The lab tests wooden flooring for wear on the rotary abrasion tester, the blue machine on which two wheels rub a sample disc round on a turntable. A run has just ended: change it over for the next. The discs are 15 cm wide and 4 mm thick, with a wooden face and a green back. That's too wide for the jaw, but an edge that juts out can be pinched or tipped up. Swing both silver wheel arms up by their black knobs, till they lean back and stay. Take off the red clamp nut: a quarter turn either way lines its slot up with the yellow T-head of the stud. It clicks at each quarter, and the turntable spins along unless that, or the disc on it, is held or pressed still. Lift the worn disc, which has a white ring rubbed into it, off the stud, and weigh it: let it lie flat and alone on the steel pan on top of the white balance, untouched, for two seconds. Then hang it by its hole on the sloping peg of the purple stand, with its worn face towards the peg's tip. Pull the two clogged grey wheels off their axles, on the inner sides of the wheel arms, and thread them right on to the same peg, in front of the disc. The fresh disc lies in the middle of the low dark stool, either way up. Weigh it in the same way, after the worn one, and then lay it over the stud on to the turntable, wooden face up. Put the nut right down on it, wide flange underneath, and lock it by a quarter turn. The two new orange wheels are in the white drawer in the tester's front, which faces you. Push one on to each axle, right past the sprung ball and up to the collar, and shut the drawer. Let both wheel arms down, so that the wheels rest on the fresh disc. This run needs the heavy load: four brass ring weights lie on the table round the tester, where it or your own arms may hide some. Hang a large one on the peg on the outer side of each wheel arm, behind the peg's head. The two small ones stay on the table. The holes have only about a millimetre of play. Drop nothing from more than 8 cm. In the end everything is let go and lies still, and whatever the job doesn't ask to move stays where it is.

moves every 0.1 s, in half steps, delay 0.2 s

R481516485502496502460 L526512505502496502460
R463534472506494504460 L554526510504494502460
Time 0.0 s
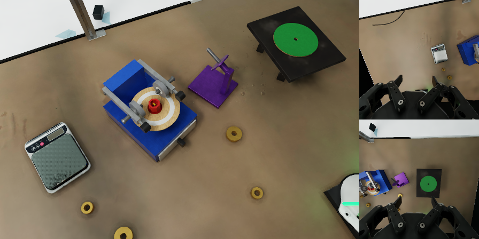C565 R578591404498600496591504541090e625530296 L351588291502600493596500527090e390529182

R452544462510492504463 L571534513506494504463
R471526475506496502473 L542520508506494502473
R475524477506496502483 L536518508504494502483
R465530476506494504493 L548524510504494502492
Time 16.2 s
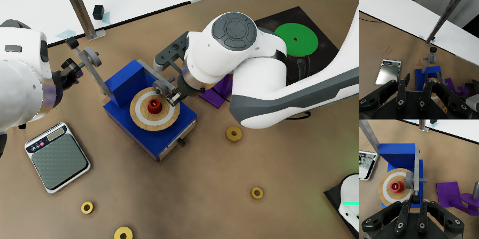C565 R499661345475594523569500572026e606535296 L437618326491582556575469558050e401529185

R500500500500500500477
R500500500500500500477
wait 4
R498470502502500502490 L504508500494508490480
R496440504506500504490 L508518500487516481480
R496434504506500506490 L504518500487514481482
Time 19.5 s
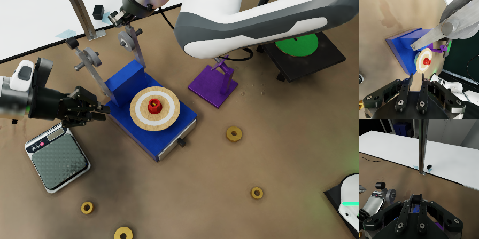C565 R463619379457580541569500572023e597542305 L452650326580559513554420527030e385546217

R475512525 L510530502513494479500
R489508512 L516522507517492473500
R492506508 L514530501519488469500
R492506510 L508530498519486471500
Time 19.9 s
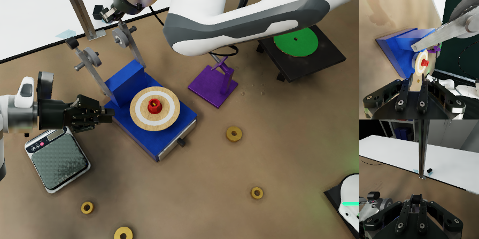C565 R457621385454577544569500572023e592547310 L455655326588542521538410520030e379552221

R496504504 L504508502513490483500
L508506498511492486500
L508504502511490484500
L506514500511488480500
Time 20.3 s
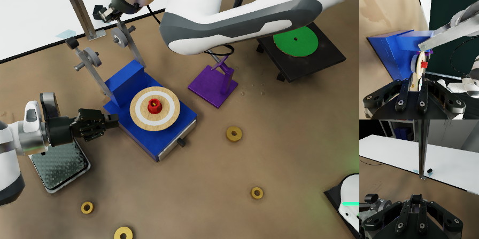C565 R455622386454577544569500572023e591549311 L457661326592524532521403512030e371560226

L500508498507494488500
L502498502506494490500
L506500502509494488500
L506512498511492484500
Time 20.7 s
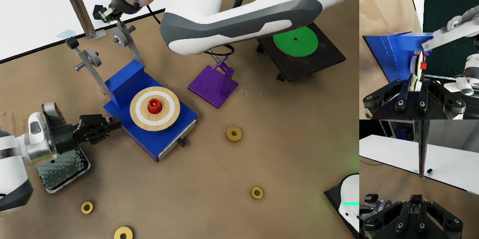C565 R455622386454577544569500572023e591549311 L458663327591512539510401507030e367566228

L500512500511492484500
L498500502506494492500
L502494500
L502492500
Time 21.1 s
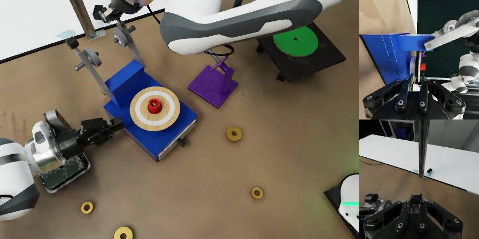C565 R455622386454577544569500572023e591549311 L458665327590500544500400500030e363571230

L500496500
L500500498
hold
hold
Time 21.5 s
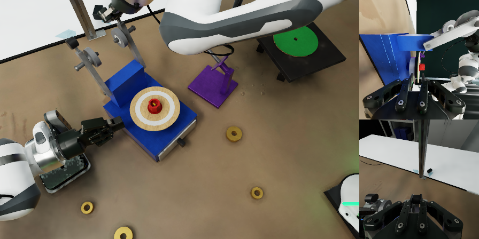C565 R456622386454577544569500572023e591549311 L459665327590500544500400500030e363571230

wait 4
R500502500498500498527
R500502500498500498527
R500502500500500500527
R494492504502500502519
R500496506502500500509
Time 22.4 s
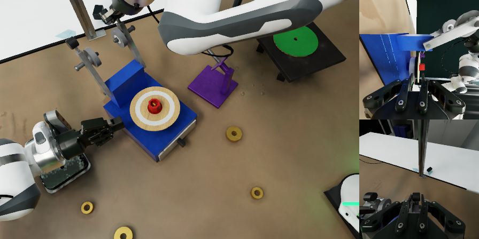C565 R456623385455579543569500572036e591549310 L459665327590500544500400500030e363571230

R500496502
hold
hold
hold
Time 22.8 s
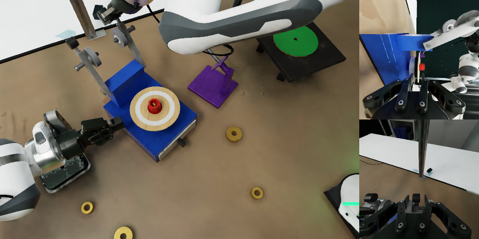C565 R456622386455578543569500572050e591548310 L459665327590500544500400500030e363571230

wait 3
R513478487
R527454473
R531456473
R532496461492500492506
R528534451485500487506
R524528453487500487505
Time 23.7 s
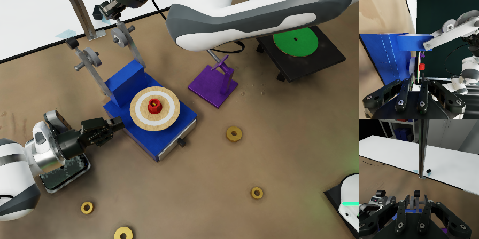C565 R460615381455578543569499572050e596543306 L459665327590500544500400500030e363571230

R528518455489500487500
R530530449485500485500
R531538445485498485500
R530532449487500485500 L512498507
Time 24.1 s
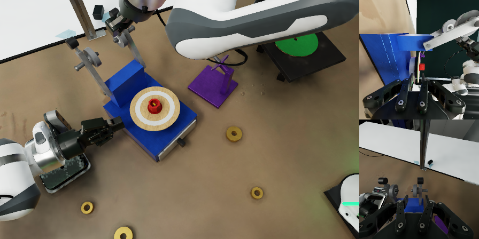C565 R465622372463586535569500572056e597541304 L459665327590500544500400500030e363571230

R532534447485500483500 L524498511
R529534445485500483500 L529500517
R526532447485500485500 L529504517
R530534447485500485500 L525504517
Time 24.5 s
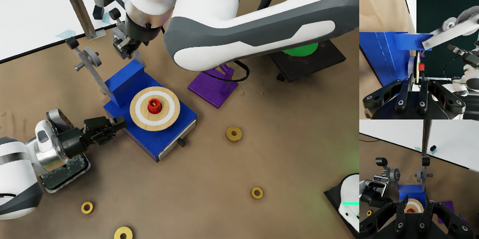C565 R472630360474593526569500572056e598540302 L461664328590500544500400500030e364572231

R530534447485498485500 L525502517
R528532447485498485500 L519502515
R528532447485500485500 L514502511
R526530451487500485500 L508502506
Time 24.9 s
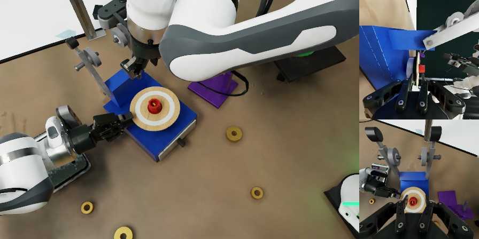C565 R477637349484597515569500572056e598540301 L467664330590500544500400500030e367574233

R515520471492500492500 L506502506
R511516474492500494500 L504502504500500500470
R513516475492500494500 L502502504500500500470
R513516473492500492500 L500502502500500498473
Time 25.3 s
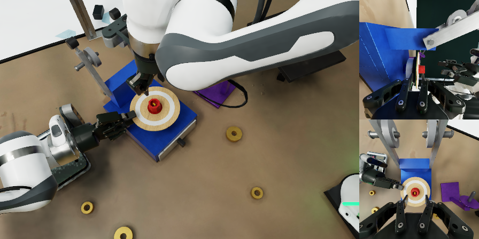C565 R482643341492599508569500572056e597540301 L468664331590500544500400500028e368574234

R509512478494500494500 L500502502500500498483
R507510482494500496500 L500502502500500500492
R505508486494500498500 L500500502500500500495
R507508488496500496500 L500500500500500500495
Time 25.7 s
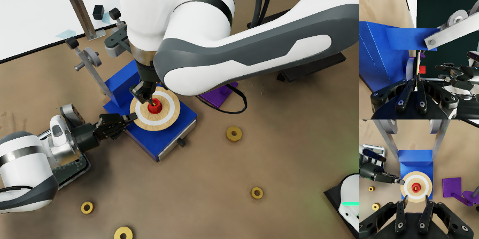C565 R484646337497600504569500572056e596541301 L468665331590500544500400500005e368575234

R507506486496498496500 L500500500500500500495
R505506486496498496500
R505506488
R502504494
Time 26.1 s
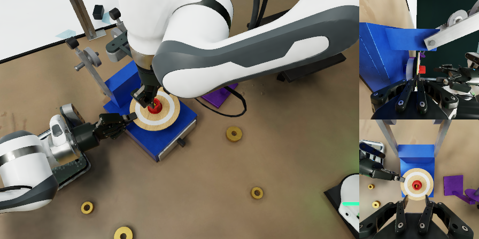C565 R486647334499600501569500572056e596541301 L468665331590500544500400500005e368575234

R500500496
hold
hold
hold
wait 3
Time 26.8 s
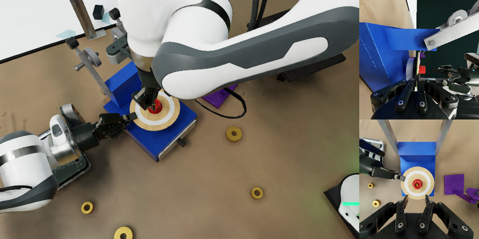C565 R486648333500600500569500572056e596541302 L468665331590500544500400500005e368575234

hold
R489518512498502500500
R477536523
R479532519
R481528515
R487518511
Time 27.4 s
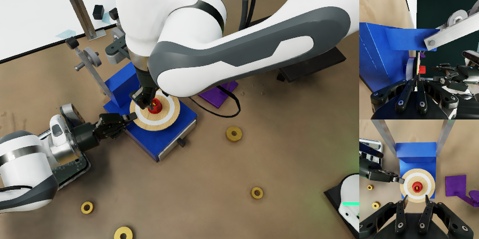C565 R484652336500600499570501572056e593544304 L468665331590500544500400500005e368575234

R485526515
R489530512
R494522506
R498516500
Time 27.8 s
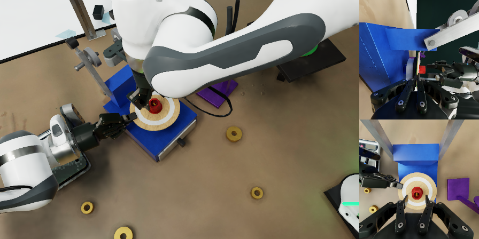C565 R481657338500600499569501572056e590547307 L468665331590500544500400500005e368575234

R500518502
R500518502
R498516502
R498516502
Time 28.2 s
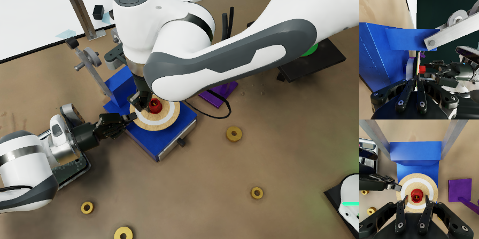C565 R481661338500600499569501572056e589549308 L468665331590500544500400500005e368575234

R498514502
R498508502502502500460
R498502502502502500460
R500500502500500500460
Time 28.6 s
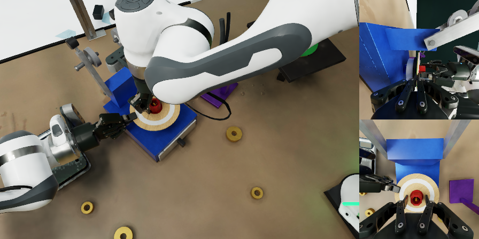C565 R481663338500600499570501572055e588550308 L468665331590500544500400500005e368575234

R502500502500500500460
R500500502500500500467
R500500500500500500467
R500500500500500500467
